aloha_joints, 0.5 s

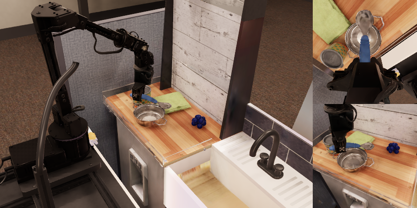R joints 11 -4 37 8 57 49, 236 66 98, -1 12 -99, -68 -73 -8, 23. Camera -156 -729 630, 42 73 -54, 87 -50 0
[0.193, -0.070, 0.650, 0.138, 0.995, 0.852, 0.46]

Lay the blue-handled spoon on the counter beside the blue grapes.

[0.006, 0.070, 0.564, 0.036, 0.932, 0.785, 0.00]
